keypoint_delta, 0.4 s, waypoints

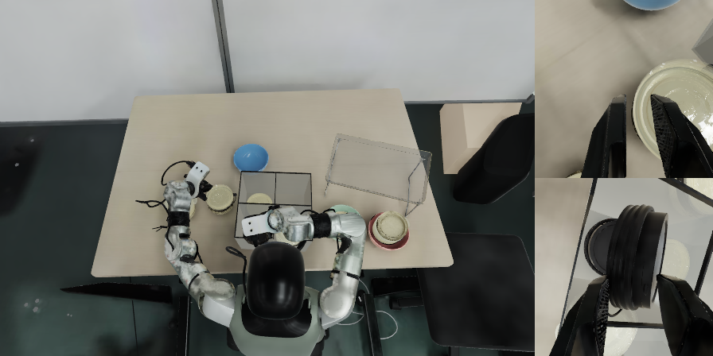R -23 926 373, -38 89 25, -22 -35 91, 34. L -209 978 544, 42 72 55, 80 0 -60, 18. Camera 1078, -1 86 50, 100 1 0

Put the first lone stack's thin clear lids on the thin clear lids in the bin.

R497508501495487541509508479 L499500503501505493494505498
